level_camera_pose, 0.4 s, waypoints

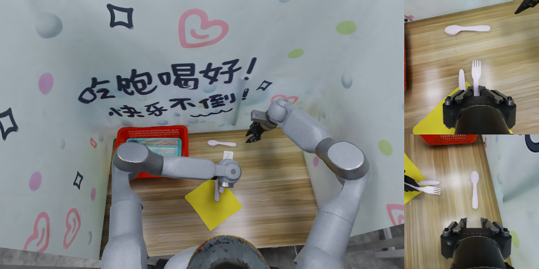R 216 1149 578, -31 95 8, 10 -5 99, 34. L 101 1207 411, 4 96 29, 99 1 -14, 13. Camera 1257, 0 89 46, 100 0 0
R554787394469595508510495599034 L525802353504596529599501486013

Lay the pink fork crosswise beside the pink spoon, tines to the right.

L525802364516595526583502445000
